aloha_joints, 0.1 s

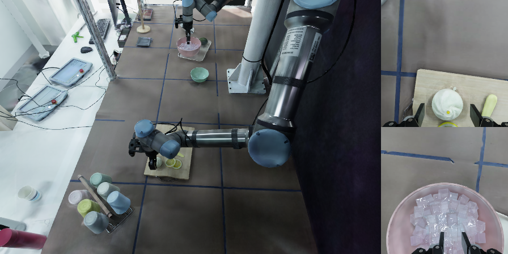R joints 42 -77 109 -86 117 51, 433 -336 107, -1 0 -100, 10 -99 0, 32. L joints -67 -101 -72 -121 -132 -35, 566 681 55, 0 0 -100, 4 -100 0, 78. Camera 366 1118 1010, 2 -57 -82, -100 -3 0
[-1.172, -1.756, -1.249, -2.109, -2.296, -0.618, 0.89, 0.726, -1.344, 1.902, -1.501, 2.044, 0.896, 0.37]

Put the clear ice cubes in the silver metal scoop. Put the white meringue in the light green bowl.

[-1.154, -1.769, -1.199, -2.160, -2.292, -0.642, 0.89, 0.708, -1.348, 1.863, -1.444, 2.028, 0.898, 0.37]
